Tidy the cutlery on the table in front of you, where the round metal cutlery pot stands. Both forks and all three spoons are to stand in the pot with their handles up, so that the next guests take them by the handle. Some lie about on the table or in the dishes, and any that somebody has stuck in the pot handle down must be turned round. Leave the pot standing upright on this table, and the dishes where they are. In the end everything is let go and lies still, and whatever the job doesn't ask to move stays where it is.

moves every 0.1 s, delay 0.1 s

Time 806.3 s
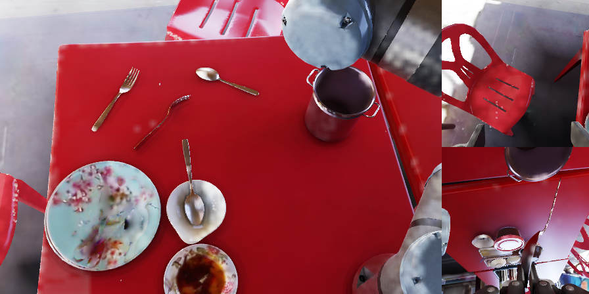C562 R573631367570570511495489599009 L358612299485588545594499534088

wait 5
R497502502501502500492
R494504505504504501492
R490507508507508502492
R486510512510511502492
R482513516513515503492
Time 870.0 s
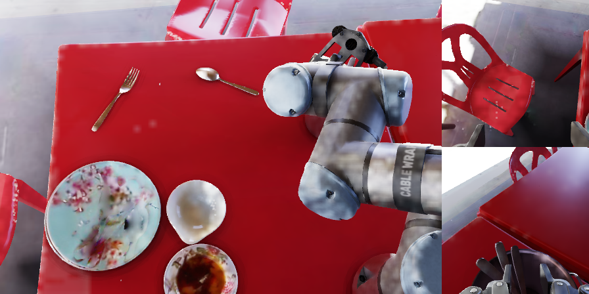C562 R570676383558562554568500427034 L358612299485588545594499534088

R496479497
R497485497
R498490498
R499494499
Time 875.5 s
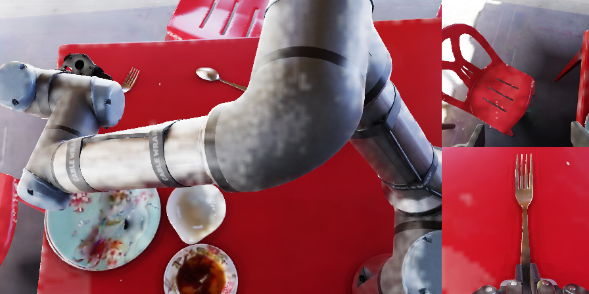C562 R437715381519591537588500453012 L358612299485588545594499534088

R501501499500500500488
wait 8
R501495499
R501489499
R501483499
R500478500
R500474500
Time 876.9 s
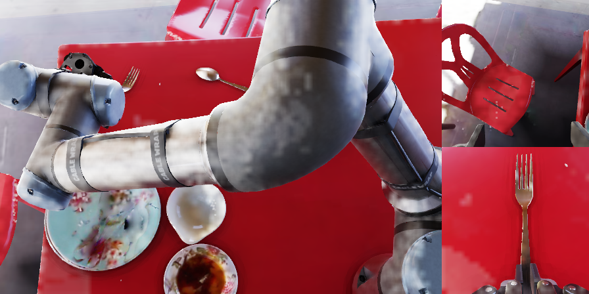C562 R437713381520591537588500453012 L358612299485588545594499534088

R500479500
R500485500
R500490500
R500494500
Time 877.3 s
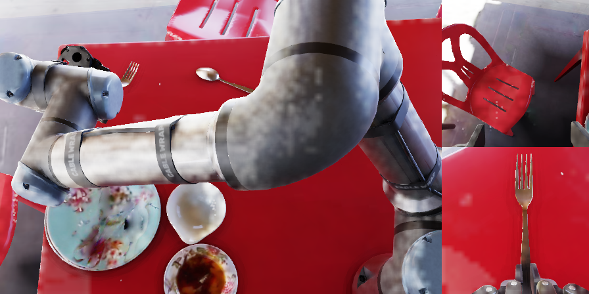C562 R437709381520591537588500453012 L358612299485588545594499534088

R500497500
hold
hold
hold
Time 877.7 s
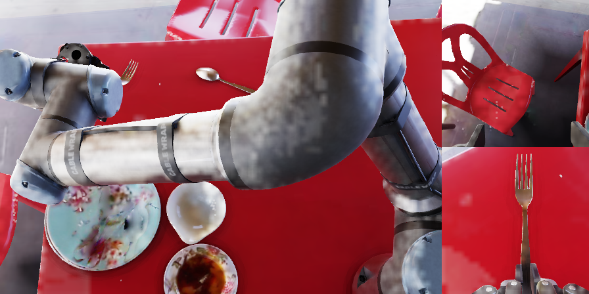C562 R437708381520591537588500453012 L358612299485588545594499534088

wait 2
R505498504500503501490
R519487515499510503490
R542471530498521508490
R571452547497534513490
R600434559496547519490
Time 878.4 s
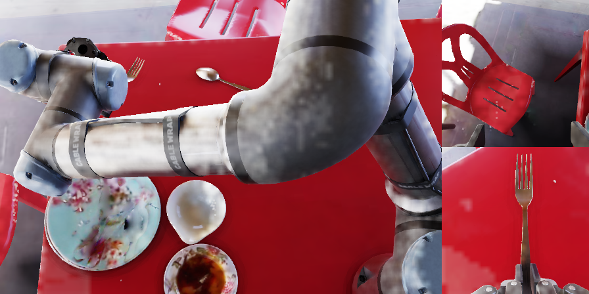C562 R443704385520592534583503444012 L358612299485588545594499534088

R587444549496540516490
R607435551496548519490
R581452535497536514490
R605441536496546517490
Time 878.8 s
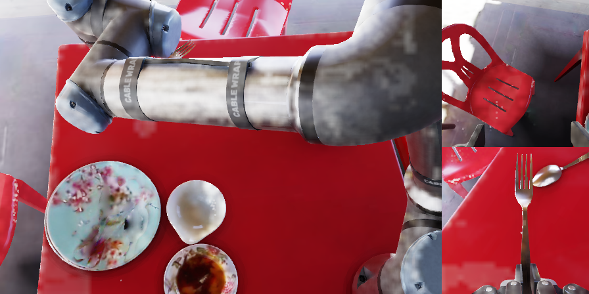C562 R466689398516596524555512417012 L358612299485588545594499534088

R628432533496555521490
R608444525496547517490
R626438518496554520490
R593455510497540515490
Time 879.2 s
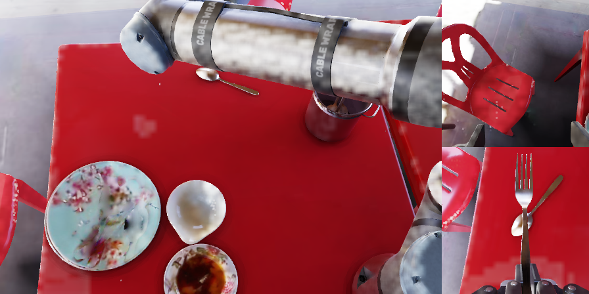C562 R492675406509598516516514402012 L358612299485588545594499534088

R608450503496547517490
R617447495496552519490
R595458493497543515490
R599458486496545516490
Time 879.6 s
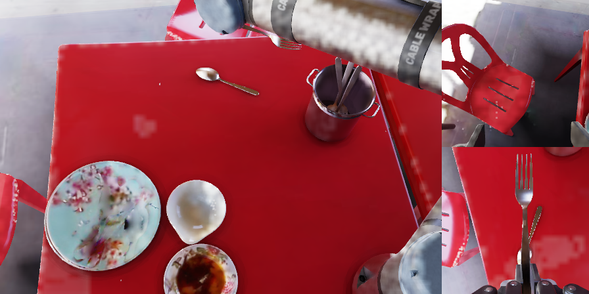C562 R518662406500599511475511404012 L358612299485588545594499534088

R592462481496543515490
R584466479497540515490
R568473480497533512490
R546482485498522508490
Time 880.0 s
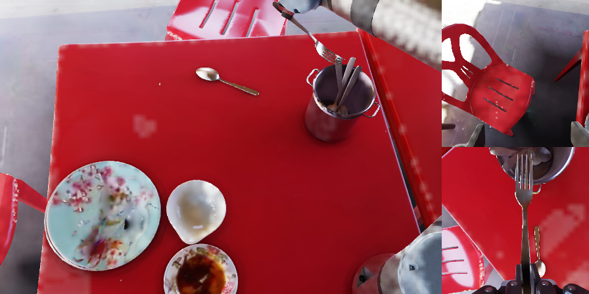C562 R539653402491599510443503418012 L358612299485588545594499534088

R527490490499513505490
R514495495499507502490
R507498497500503501490
R504499499
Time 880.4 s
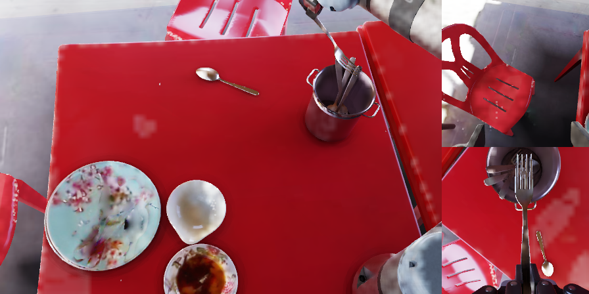C562 R545651400488599510435500424012 L358612299485588545594499534088

R502500499
hold
hold
hold
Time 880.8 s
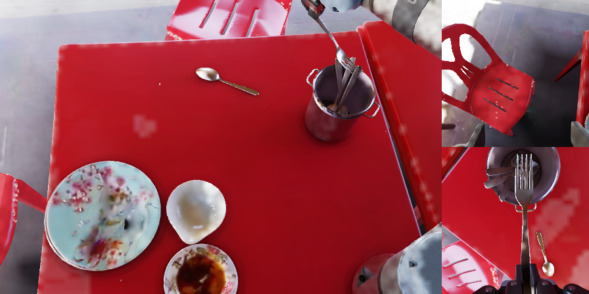C562 R546651400488599510434500425012 L358612299485588545594499534088

hold
R503504498502500503490
R506508495505500506490
R509511492507500509490
R509512492508500509490
R510513491508500510490
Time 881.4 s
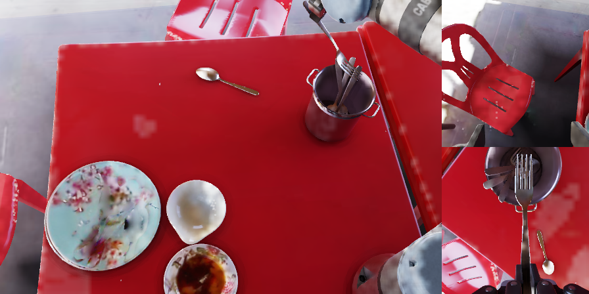C562 R548653398483598514434500425012 L358612299485588545594499534088

R511514491509500510490
R511515490509500511490
R511514490509500510490
R512515489509500510490
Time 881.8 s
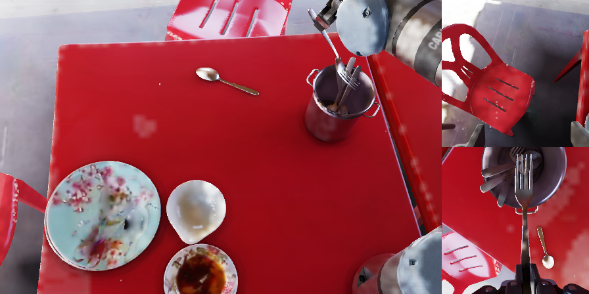C562 R550656396475594522434500425012 L358612299485588545594499534088

R512515489509500510490
R513516489509500510490
R513516489509500510490
R510513491507500508490
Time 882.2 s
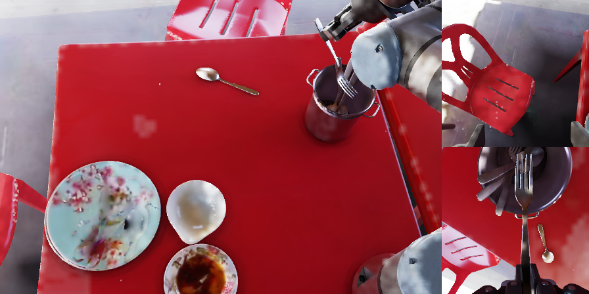C562 R553660394467590529434500425012 L358612299485588545594499534088

R510513491507500508490
R510513490507500508490
R511514490508500509490
R512515489508500509490
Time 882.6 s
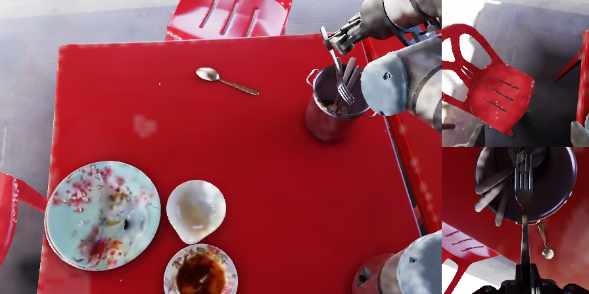C562 R555663391461586534434500425012 L358612299485588545594499534088

R511513490507500508490
R512514490507499508490
R512514490507499508490
R512515489507499509490
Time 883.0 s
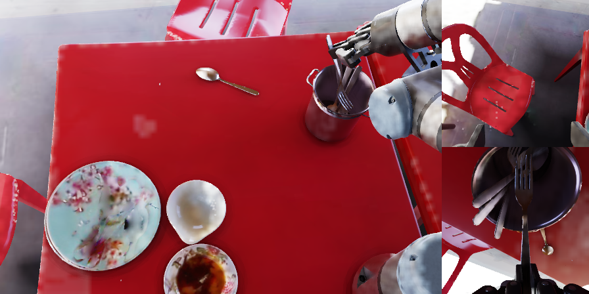C562 R558666389455580539434500425012 L358612299485588545594499534088

R512517489507500509490
R512517489507500508490
R512517489507500508490
R512517489507500508490
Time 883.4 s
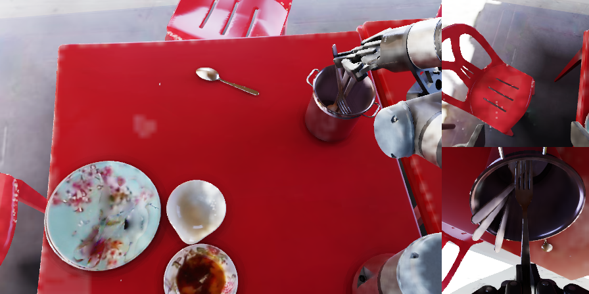C562 R561670387450575544434500425012 L358612299485588545594499534088

R512517489507500508490
R513517489507500508490
R511515490507500507490
R511515490506500507490
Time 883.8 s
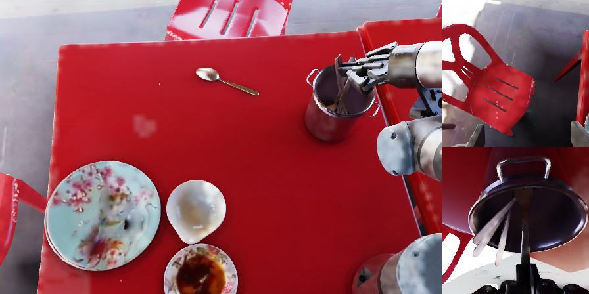C562 R564674384445568548434500425012 L358612299485588545594499534088

R510514491506500507490
R508512493505500505522
R506509494504500504522
R504506496502500503522
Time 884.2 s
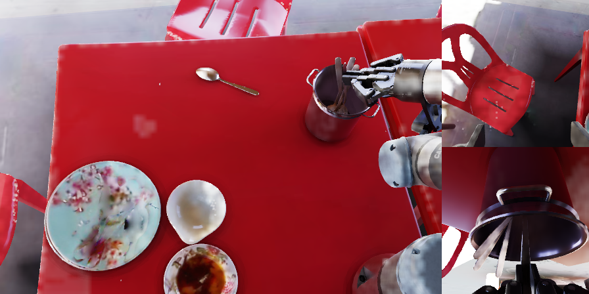C562 R566677382442563551434500425012 L358612299485588545594499534088

R502503498501500502522
R502496498500500501511
R503489498
R503484497
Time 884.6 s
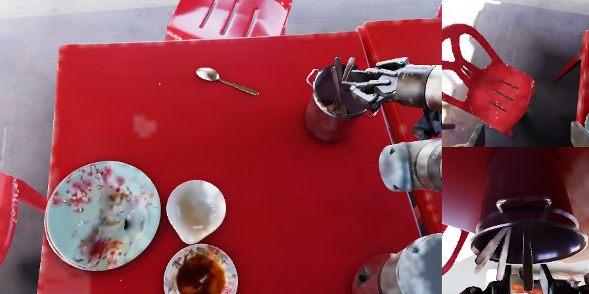C562 R567678381441562552434500425034 L358612299485588545594499534088

R504479497
R504479497
R504478497
R504477497
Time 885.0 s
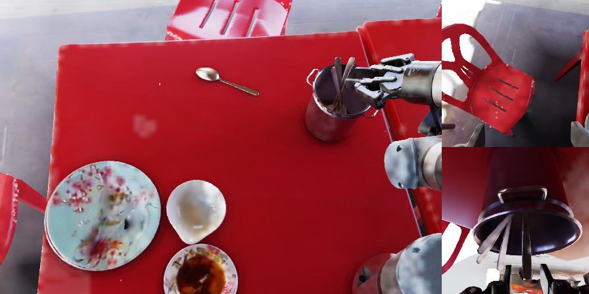C562 R568673380441562552434500425034 L358612299485588545594499534088

R504476497
R504476497
R504477497
R503483498
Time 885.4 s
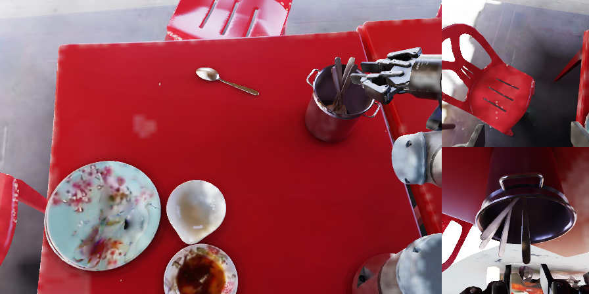C562 R569667380441562552434500425034 L358612299485588545594499534088

R502488499
R501493499
R500496500
hold
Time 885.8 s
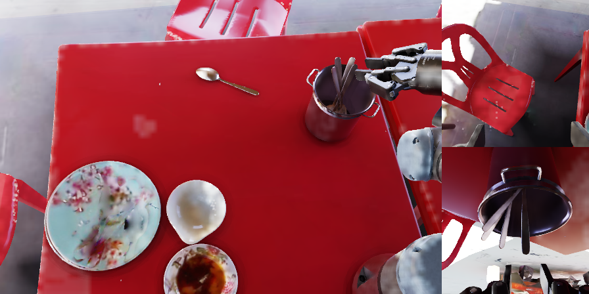C562 R569665379441562552434500425034 L358612299485588545594499534088

hold
hold
R495502506499499499500
R481510519495496496500
R458522537490492491500
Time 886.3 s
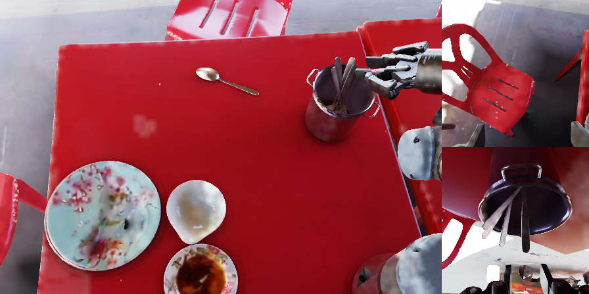C562 R569664380441562551434500425034 L358612299485588545594499534088

R431537554485488485500
R403551562482484479500
R416544550485486482500
R401552545486484478500
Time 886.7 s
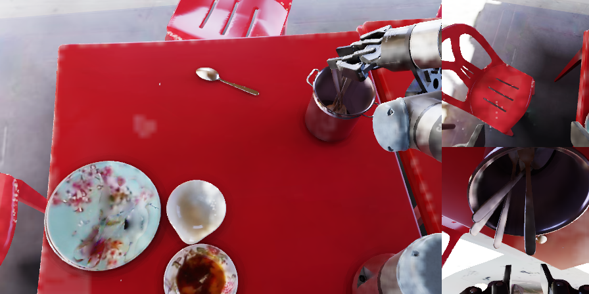C562 R552673393445575537442497418034 L358612299485588545594499534088

R394555535488484477500
R392556527490484476500
R407549518492486480500
R434536510495490485500
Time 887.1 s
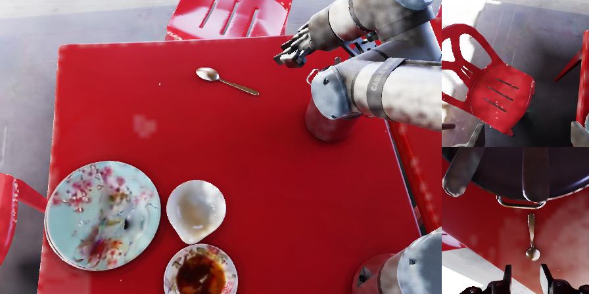C562 R528685402456587522453499412034 L358612299485588545594499534088

R460523504497494491500
R479513501499497495500
R490507500499498498500
R495504500
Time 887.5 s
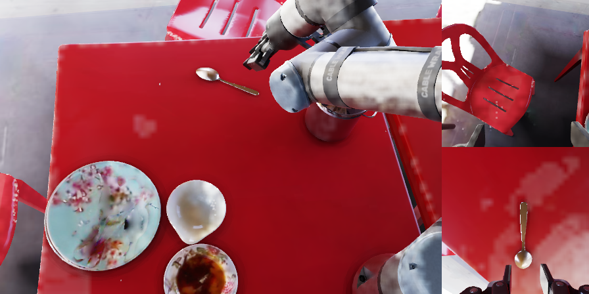C562 R519690403461590518457500410034 L358612299485588545594499534088

R498503500
R499502500
hold
hold
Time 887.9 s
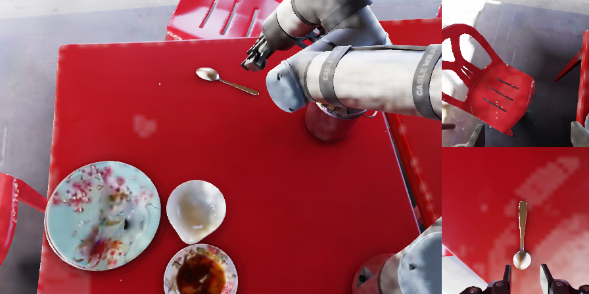C562 R518691403461591518458500409034 L358612299485588545594499534088

hold
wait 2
R500505500499501498489
R500512500499501496489
R500518500498501494489
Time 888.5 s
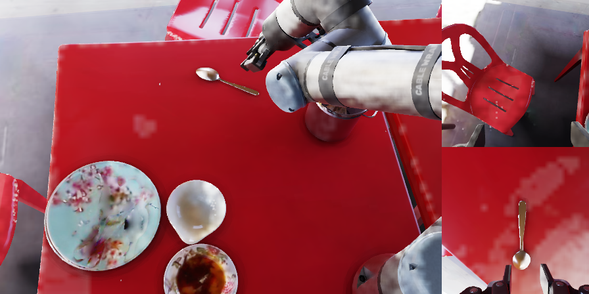C562 R518691403462591517458499409034 L358612299485588545594499534088

R499522500497500492490
R499524500496500492500
R499524500496500491500
R499524500496500492500
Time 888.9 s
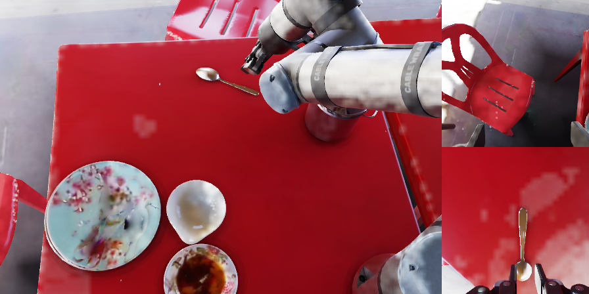C562 R518697403468593515458500409023 L358612299485588545594499534088

R498524500496500492500
R498524500497500492500
R498523499497500492500
R499522499497500493500
